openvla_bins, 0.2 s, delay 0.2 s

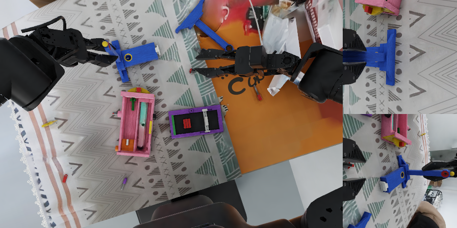R 93 -162 731, -87 -7 49, 7 -100 -2, 30. L -185 -185 692, 48 -13 87, -27 -96 0, 20. Camera 808, 1 1 -100

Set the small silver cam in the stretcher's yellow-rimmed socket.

134 132 131 128 127 134 71 128 128 128 128 128 128 0
